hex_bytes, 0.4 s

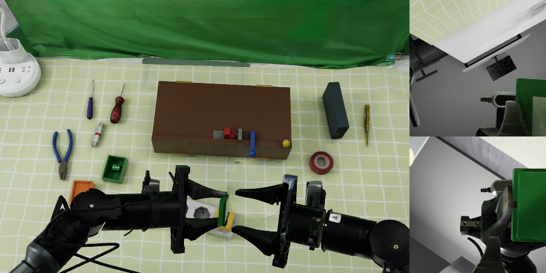R 61 702 190, -91 30 30, -9 55 -83, 55. L 25 738 207, 93 34 14, 7 -53 85, 42. Camera 1027, 0 91 42, 100 0 0

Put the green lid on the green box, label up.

7FF7FC7688008008006FB7FC8028007FB7F87FFA60
